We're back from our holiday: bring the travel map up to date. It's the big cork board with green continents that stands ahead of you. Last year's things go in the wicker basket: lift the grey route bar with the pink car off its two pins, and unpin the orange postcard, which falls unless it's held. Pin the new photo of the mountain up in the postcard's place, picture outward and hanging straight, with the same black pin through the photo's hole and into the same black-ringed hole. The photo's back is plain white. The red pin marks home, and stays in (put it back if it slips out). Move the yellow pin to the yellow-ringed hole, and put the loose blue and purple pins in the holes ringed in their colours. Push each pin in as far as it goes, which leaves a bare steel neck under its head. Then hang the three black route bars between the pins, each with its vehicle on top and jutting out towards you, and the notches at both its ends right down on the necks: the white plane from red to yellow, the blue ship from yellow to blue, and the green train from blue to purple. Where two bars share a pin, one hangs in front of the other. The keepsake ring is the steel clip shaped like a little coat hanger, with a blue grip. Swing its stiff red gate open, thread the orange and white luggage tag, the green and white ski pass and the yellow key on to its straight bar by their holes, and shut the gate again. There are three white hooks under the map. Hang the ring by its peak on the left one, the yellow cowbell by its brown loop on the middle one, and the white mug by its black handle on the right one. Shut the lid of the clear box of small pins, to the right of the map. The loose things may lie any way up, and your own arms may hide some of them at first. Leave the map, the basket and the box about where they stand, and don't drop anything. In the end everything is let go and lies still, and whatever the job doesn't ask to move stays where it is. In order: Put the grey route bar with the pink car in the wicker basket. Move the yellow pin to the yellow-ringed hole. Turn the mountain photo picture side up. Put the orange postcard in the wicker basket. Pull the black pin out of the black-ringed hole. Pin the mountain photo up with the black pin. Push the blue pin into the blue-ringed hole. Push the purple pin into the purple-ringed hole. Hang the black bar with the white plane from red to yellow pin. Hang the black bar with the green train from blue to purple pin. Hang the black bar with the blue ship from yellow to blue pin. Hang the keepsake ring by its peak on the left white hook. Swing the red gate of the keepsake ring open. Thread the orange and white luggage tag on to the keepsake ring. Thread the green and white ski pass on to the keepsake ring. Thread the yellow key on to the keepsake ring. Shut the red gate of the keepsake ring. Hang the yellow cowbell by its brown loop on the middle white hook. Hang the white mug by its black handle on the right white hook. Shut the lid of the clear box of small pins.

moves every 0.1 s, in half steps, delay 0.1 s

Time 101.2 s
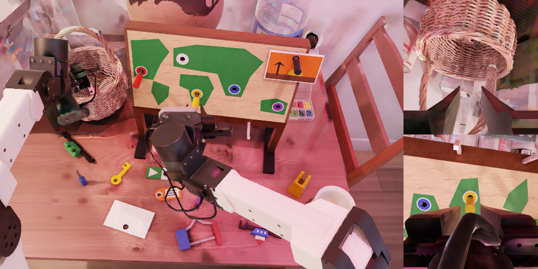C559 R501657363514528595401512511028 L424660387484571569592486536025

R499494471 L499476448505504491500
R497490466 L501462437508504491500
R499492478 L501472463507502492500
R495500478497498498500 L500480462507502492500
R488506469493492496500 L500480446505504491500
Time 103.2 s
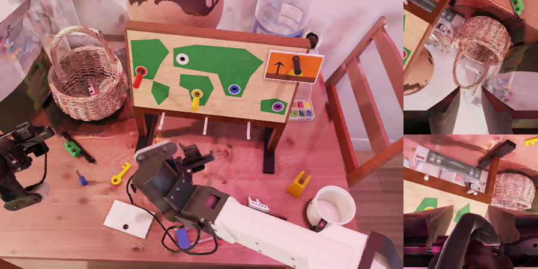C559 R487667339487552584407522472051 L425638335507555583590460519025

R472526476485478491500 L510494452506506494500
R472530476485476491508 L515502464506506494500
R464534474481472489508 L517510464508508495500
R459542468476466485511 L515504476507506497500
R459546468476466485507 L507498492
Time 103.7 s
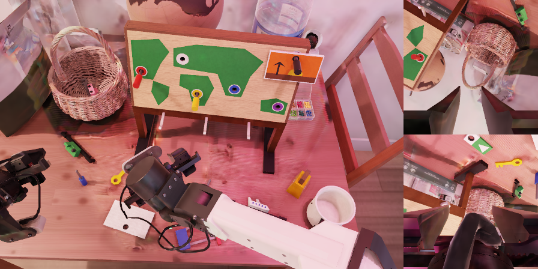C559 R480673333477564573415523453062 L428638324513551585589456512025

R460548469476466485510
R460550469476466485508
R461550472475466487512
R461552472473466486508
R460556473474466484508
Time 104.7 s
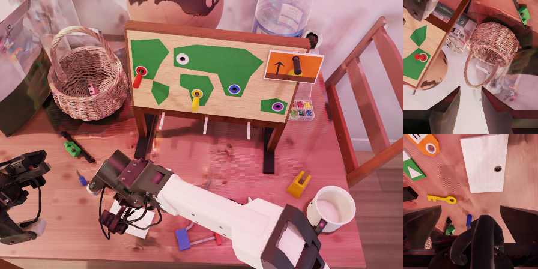C559 R461697320466590526455509411085 L429638323514549586589455511025

R482530487490486494500
R482534487491486495500
R488530486491488495500
R493516489495492497500
R495514490495494497500
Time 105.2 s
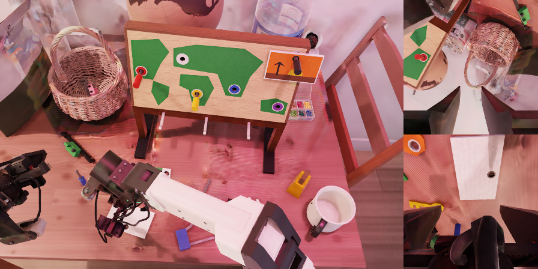C559 R458703318467593518462504407085 L429638323514549586589455511025

R492516490497494498500
R492522490495494497500
R490520489497494498500
R492518490497494498500
R492516490497494498500
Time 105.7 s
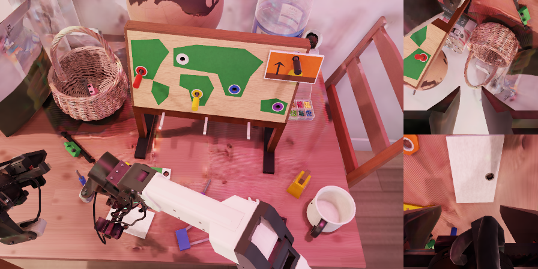C559 R457706318467593515465503407085 L429638323515549586589455511025

R495512492497494498500
R498508492
R500506493
R500506493
R500506493
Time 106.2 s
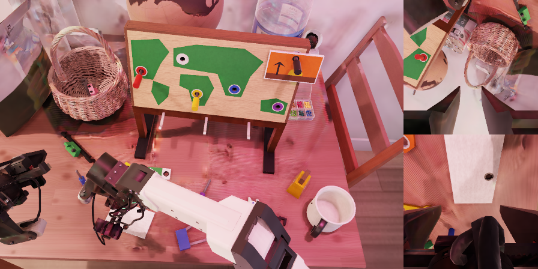C559 R456707317467593514466502406085 L429638323515549586589455511025

R500506493
R500508493
R500508493
R499504495
R500504496
R500504496
R500504496
R499504495
R500504496
R500504496
R500504496
R500504496
R500504496
R500504496
R499504497
R499504497
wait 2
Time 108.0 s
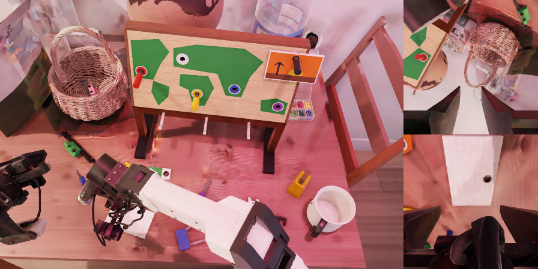C559 R456708317468594513467502406085 L429638323515549586589455511025

hold
R496504500
R491508499
R489512498501500503500
R491510499
R492510502
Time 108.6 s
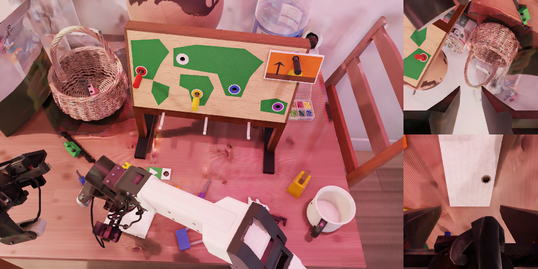C559 R455709316468594513468502405085 L429638323515549586589455511025

R491512504
R493512503
R493512503
R491512504
R492512502
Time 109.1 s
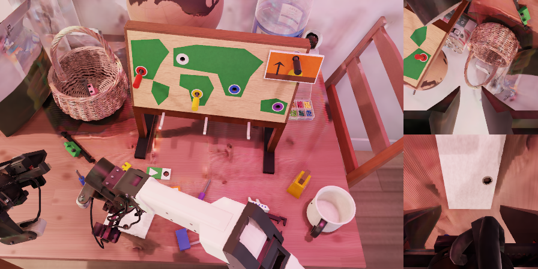C559 R453712317467594513468502405085 L429638323515549586589455511025

R493510503
R492510505
R493510503
R495512501
R495512501
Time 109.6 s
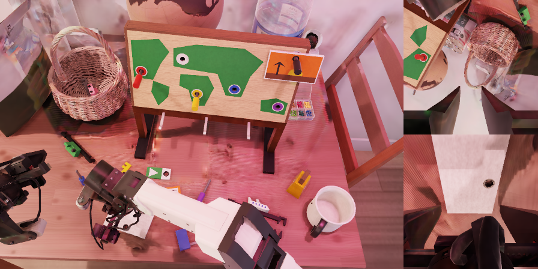C559 R452715317467594513468502405085 L429638323515549586589455511025

R497512501
R500512500
R503510499
R500500500500500500500
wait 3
R500502500500500500460
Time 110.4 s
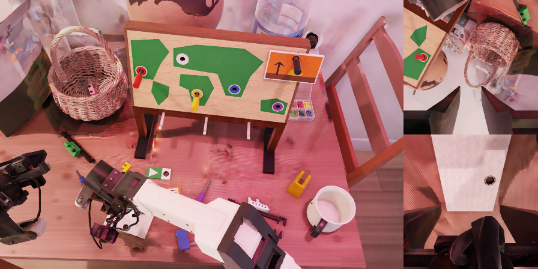C559 R451715317466593514468502405085 L429638323515549586589455511025

R500502500500500500460
R500502500500500500460
R500502500500500500460
R500502500500500500460
R500500500500500500460
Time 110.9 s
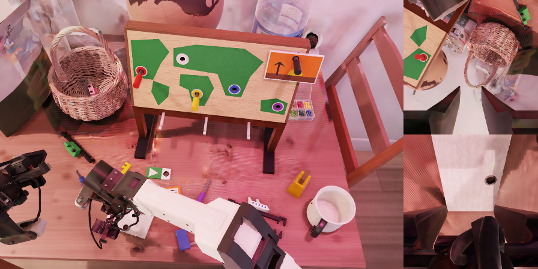C559 R451715317466593514468502405067 L429638323515549586589455511025

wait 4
R500482500 L499490497501502491500
R500462500 L497480493503502480500
R502448501 L498466487504504470500
R503444502498500503490 L501458479506504464500
R511432513493500512490 L506456475507504462513
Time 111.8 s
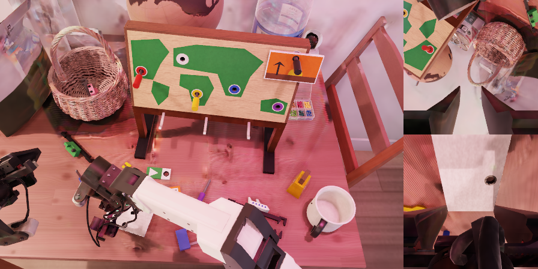C559 R451710317466593513468502405067 L428634322521545587582444509025

R517422527488502521490 L508458472505504461513
R514438527490502517490 L508470479503502472507
R512438523489502519490 L511474478504502474511
R511434516485502521490 L507472476504500470510
R511424521485502524490 L508474475504502470505
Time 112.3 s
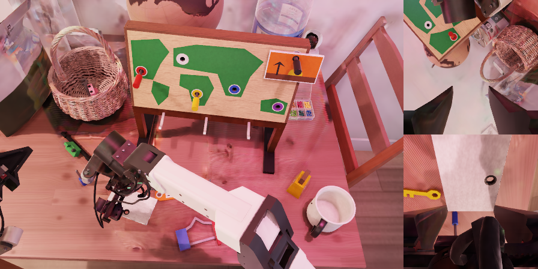C559 R454697322455589505467488406067 L429626316532533589566425505044

R512418526484504526490 L513474471505504468512
R511420521479506527490 L518474466505504465512
R508434514482506522490 L517478473503504472506
R508430514480506525490 L522484467503508469513
R506422513476506528490 L529488457501512463513
